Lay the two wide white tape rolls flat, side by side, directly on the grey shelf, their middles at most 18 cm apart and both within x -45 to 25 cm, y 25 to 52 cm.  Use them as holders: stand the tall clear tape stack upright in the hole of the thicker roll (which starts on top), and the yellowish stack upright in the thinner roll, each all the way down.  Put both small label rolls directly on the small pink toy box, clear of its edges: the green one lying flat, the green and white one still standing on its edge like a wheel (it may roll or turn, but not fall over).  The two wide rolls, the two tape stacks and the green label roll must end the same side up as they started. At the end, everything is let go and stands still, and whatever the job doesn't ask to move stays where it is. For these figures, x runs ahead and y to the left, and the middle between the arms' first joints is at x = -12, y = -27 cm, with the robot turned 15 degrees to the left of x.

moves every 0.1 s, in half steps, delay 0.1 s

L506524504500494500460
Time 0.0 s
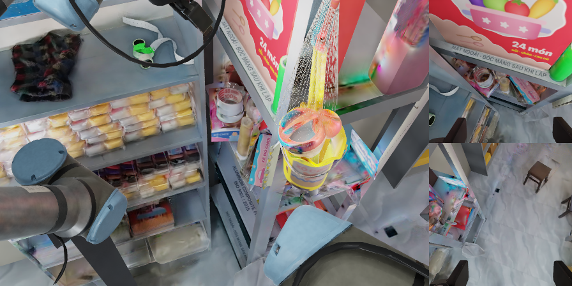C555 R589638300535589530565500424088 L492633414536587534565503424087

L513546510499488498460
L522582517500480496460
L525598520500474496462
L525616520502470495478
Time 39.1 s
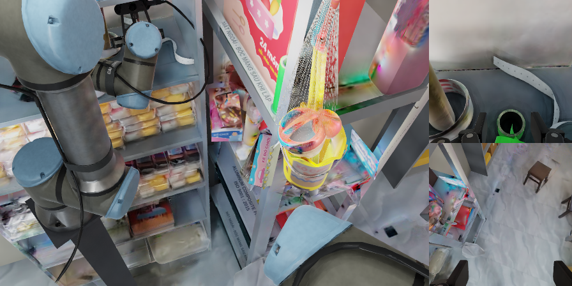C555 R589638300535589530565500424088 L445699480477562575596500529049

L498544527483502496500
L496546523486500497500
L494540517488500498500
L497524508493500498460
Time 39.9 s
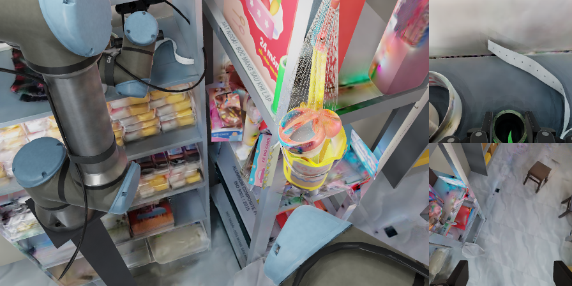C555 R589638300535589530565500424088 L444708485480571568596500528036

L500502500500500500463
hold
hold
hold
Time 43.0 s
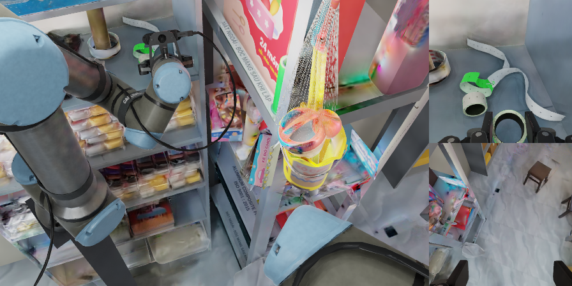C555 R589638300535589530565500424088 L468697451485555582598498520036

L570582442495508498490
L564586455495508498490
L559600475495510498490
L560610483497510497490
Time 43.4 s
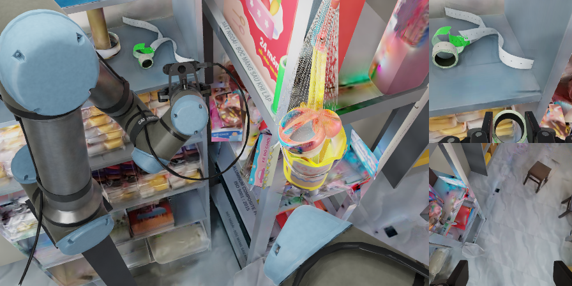C555 R589638300535589530565500424088 L481711441490558581599498514036

L555620498495510498490
L553622505495508498490
L552620518493508498490
L554620524494508500490
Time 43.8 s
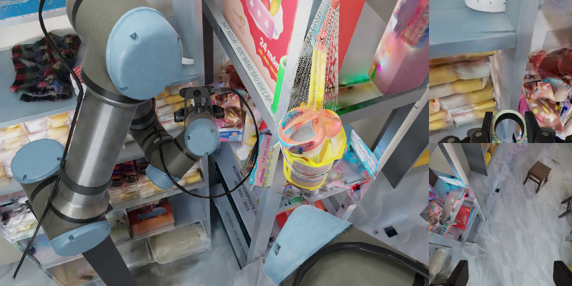C555 R589638300535589530565500424088 L491733440495560580600497509036

L556614532492508501490
L554606539492506501490
L555594552492506501490
L554588560490504502490
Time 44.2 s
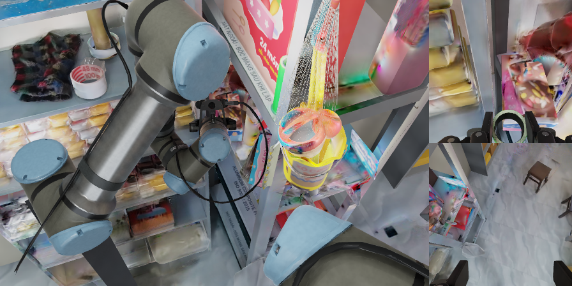C555 R589638300535589530565500424088 L501753446499564577600497504036

L544570562490504502490
L534556560492502501490
L517530538
L507514519
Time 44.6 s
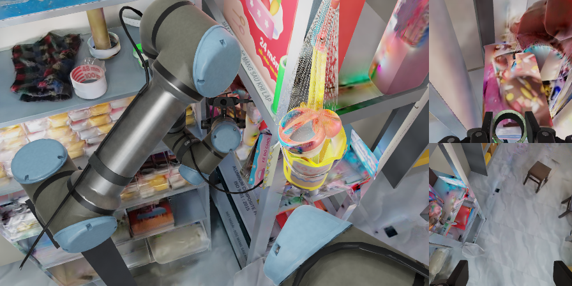C555 R589638300535589530565500424088 L508765456500568573600498502036

hold
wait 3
L501514504498502501490
L505526507
L510534520496502501490
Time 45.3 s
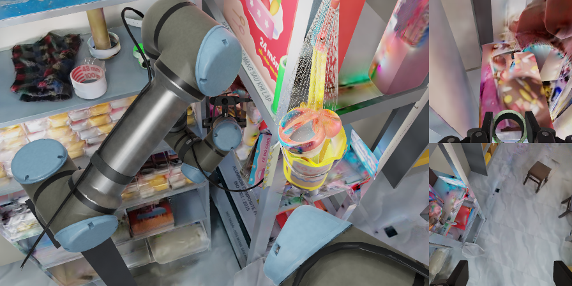C555 R589638300535589530565500424088 L509767458500569573600499501036

L513530533
L512526541496502501490
L511524539
L507524529
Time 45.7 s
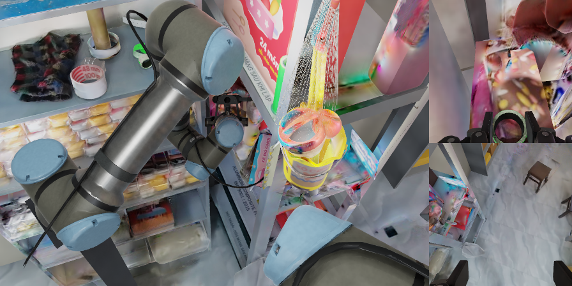C555 R589638300535589530565500424088 L511773463500570572600499500036

L504524522498500501490
L502516510
L501506504
hold
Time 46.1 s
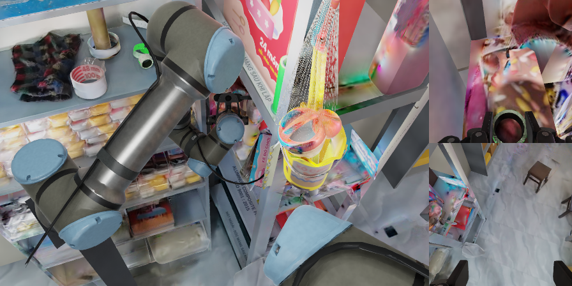C555 R589638300535589530565500424088 L511776467500571571600500500036

hold
L500500500500500500514
L500500500500500500509
L500500500500500500509
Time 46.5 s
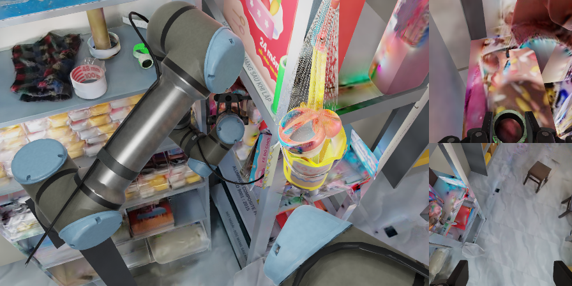C555 R589638300535589530565500424088 L511776467500571571600500500039

hold
hold
hold
hold
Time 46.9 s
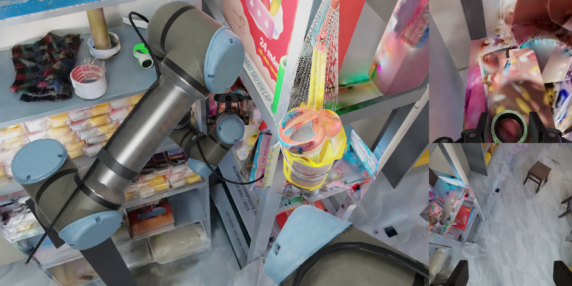C555 R589638300535589530565500424088 L511776467500571571600500500045

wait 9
L500486489
L498472479503502501500
L499464464506506500500
L498468458511510500500
L500476446517516500500
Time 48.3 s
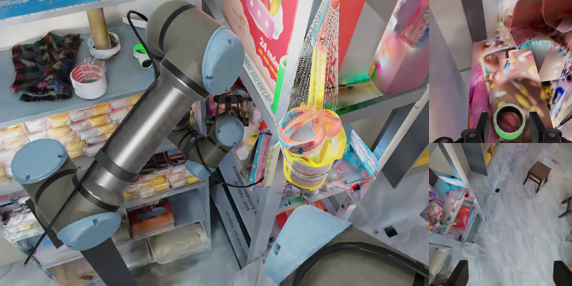C555 R589638300535589530565500424088 L511772463501569572600500498045

L503480441520522501500
L512484448521524498519
L521480461518524497519
L516486481512514497518
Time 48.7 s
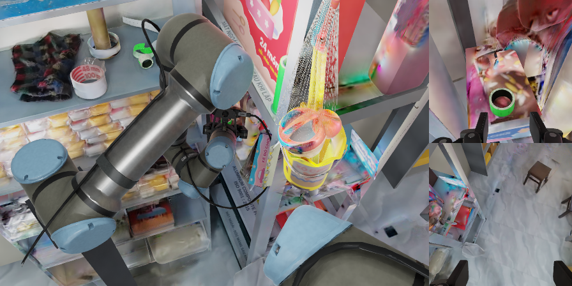C555 R589638300535589530565500424088 L512768453512560579599500485053

L507494491504506500500
hold
hold
hold
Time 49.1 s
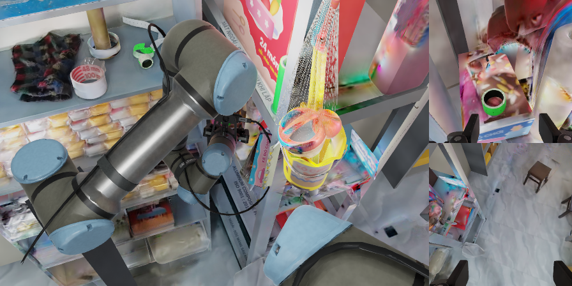C555 R589638300535589530565500424088 L514767451515557581598501481064

hold
L513490495506508498500
L525482488510514498500
L545472484517524495500
L554468483521530494500
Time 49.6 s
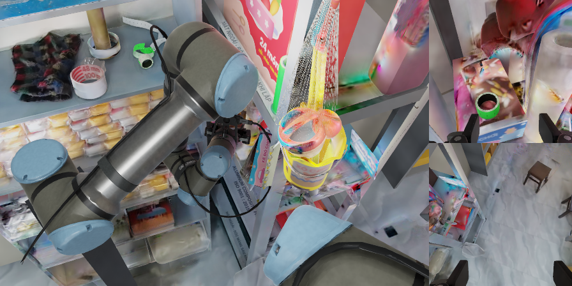C555 R589638300535589530565500424088 L517765450521553582597501475064

L555464493522532491500
L550466502522532491500
L544472525518526491500
L538478543516522492500
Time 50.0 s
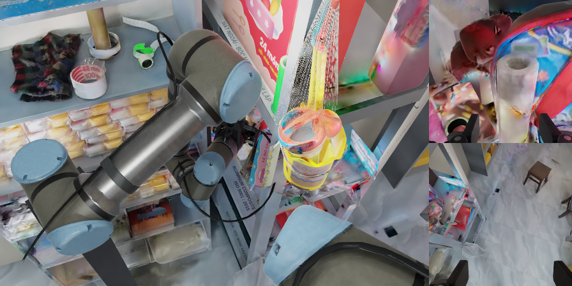C555 R589638300535589530565500424088 L526758449539540583590500457064

L535490555510514494500
L533500556507510497500
L528508549504506499500
L523512542
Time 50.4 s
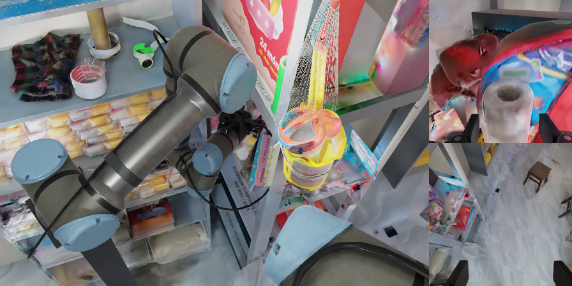C555 R589638300535589530565500424088 L533757458548533581586500449064

L511508523500502500460
L504506509500500500460
L498502501500500500460
L500502500500500500460
